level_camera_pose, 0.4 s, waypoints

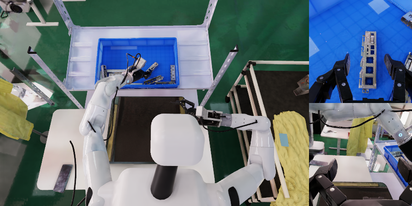R 68 866 346, -98 9 16, 15 -16 98, 94. L -42 1041 729, 45 57 69, 79 11 -60, 57. Camera 1414, 0 91 42, 100 0 0
R517717337402509516515484598094 L489760432545557569579511440057

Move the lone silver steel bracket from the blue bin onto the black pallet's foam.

L493768435545558568579509440057
